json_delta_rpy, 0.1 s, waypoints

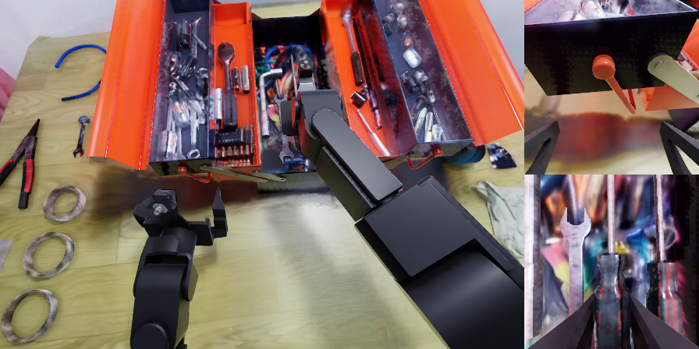R 631 6 70, 46 1 -89, 5 -100 2, 33. L 444 227 106, 93 0 -37, -1 -100 -1, 99. Camera 289 93 556, 40 0 -92, 1 -100 0

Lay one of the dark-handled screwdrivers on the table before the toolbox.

{"right": {"position": {"x": -1.8, "y": 1.7, "z": -0.7}, "rotation": {"roll": 1.5, "pitch": 1.1, "yaw": -0.2}, "grip": 0.20}, "left": {"position": {"x": 0.8, "y": 1.6, "z": 1.6}}}
